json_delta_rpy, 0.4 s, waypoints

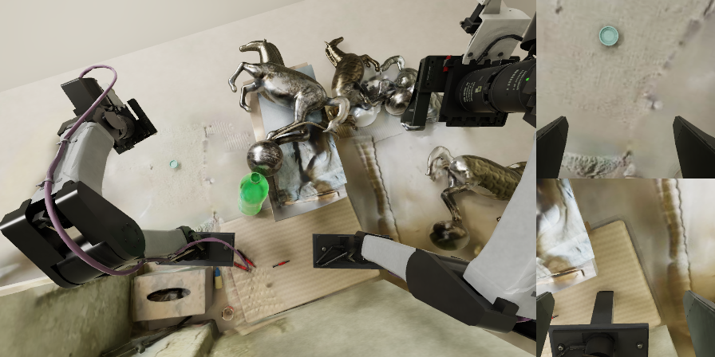R 272 -281 566, 47 -2 -88, -1 -100 2, 87. L 316 401 327, 40 27 -88, 56 -83 -1, 71. Camera 73 10 962, 19 2 -98, 2 -100 -1

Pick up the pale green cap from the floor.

{"left": {"position": {"x": -3.6, "y": 13.0, "z": -69.8}, "rotation": {"roll": -0.4, "pitch": 0.9, "yaw": 11.1}}}
